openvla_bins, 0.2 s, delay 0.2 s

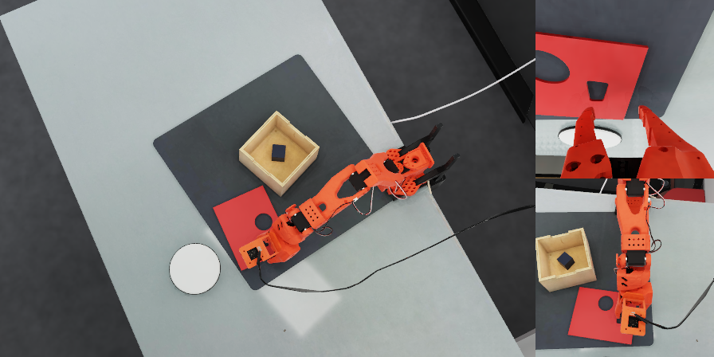R -2 155 1447, -40 49 78, 55 80 -22, 40. Camera 1466, 0 -27 -96

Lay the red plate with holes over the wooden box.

131 128 133 128 128 128 78
